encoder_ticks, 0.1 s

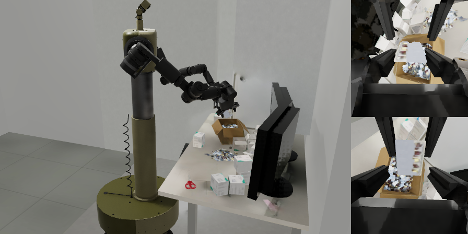R joints -42 83 45 -54 66 57 -84, 621 -9 199, 25 63 -73, 91 11 41, 76. L joints -115 -97 139 -87 -13 67 37, 614 30 207, 42 -50 -76, -90 -13 -41, 57. Torso joints 281. Base. Camera 176 -1943 888, 5 94 -34, 100 -5 0
1576,2994,2555,1430,2798,2701,1094,76,743,947,3632,1061,1896,2808,2464,57,281,0,0,2048

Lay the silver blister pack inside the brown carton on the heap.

1574,2929,2545,1310,2806,2737,1163,78,743,947,3632,1061,1896,2808,2464,51,281,0,0,2049
